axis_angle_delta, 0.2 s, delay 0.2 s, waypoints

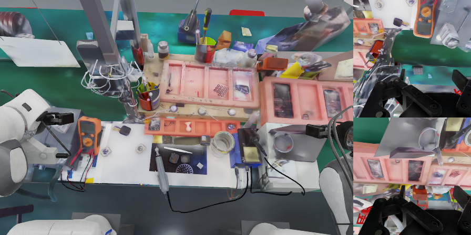R 349 -410 409, 50 -2 -87, -1 100 -3, 88. L 350 408 402, 50 -2 -87, -1 100 -3, 87. Camera 74 35 1075, 39 0 -92, 4 -100 2

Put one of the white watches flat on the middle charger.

left position: 4.2 -1.2 -11.7; rotation: -0.30 0.37 0.88 16.1
